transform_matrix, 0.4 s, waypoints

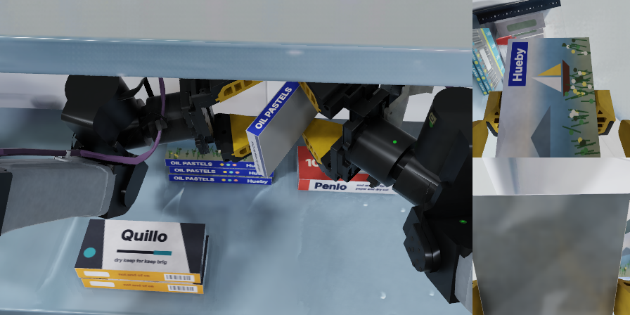R 332 -70 200, 71 71 3, 20 -16 -97, 84. L 331 -20 197, 12 -98 17, -22 14 97, 92. Camera -112 -11 558, 70 4 -72, 5 -100 0
right matrix: 0.680 0.197 0.707 0.332 -0.690 -0.156 0.707 -0.070 0.249 -0.968 0.030 0.200; gripper: 0.084
left matrix: 0.968 -0.216 0.125 0.331 0.157 0.140 -0.978 -0.020 0.194 0.966 0.170 0.197; gripper: 0.092

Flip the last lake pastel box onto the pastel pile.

right matrix: 0.676 0.195 0.710 0.332 -0.695 -0.151 0.703 -0.070 0.244 -0.969 0.034 0.200; gripper: 0.044
left matrix: 0.973 -0.204 0.109 0.328 0.140 0.144 -0.980 -0.028 0.184 0.968 0.168 0.193; gripper: 0.093
